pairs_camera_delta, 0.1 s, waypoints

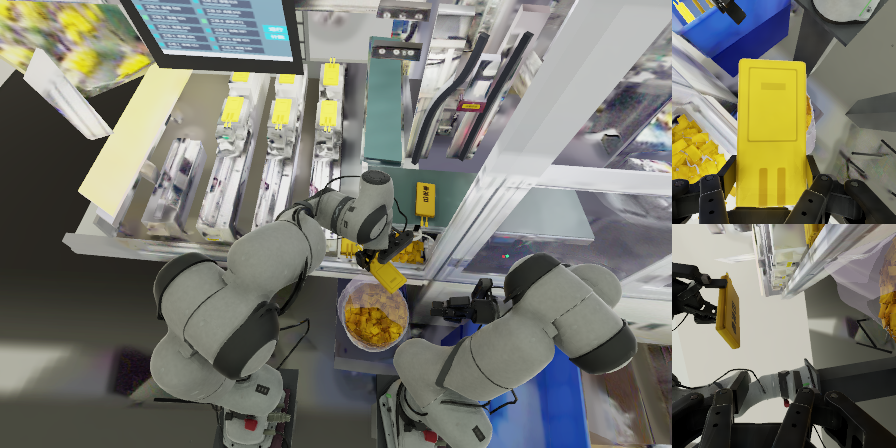R 309 264 1057, -99 -4 12, 6 63 77, 48. L 125 119 1057, 8 66 74, -77 52 -37, 70. Camera 1206, 2 -52 -85

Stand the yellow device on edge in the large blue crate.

R: position x=-17 y=-6 z=+1 rotation rx=+1.7 ry=+1.6 rz=+0.6 grip=-1 | L: position x=+13 y=+30 z=+7 rotation rx=-2.1 ry=+9.5 rz=+13.2 grip=-40
